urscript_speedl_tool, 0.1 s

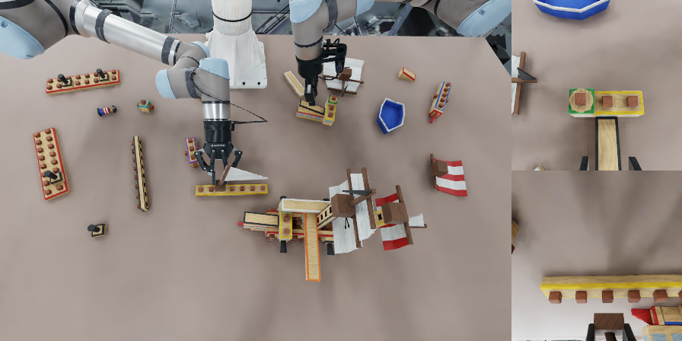R -75 637 261, 3 64 -77, 100 0 4, 31. L 225 610 559, 31 95 -8, -23 0 -97, 43. Camera 704, 4 91 42, 100 -5 0

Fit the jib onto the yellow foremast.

speedl(in_tool([-0.001, -0.003, -0.002, 0.00, 0.00, 0.00]), a=5) # right
rq_move(254) # right
speedl(in_tool([0.000, 0.000, 0.000, 0.00, 0.00, 0.00]), a=5) # left
rq_move(130) # left
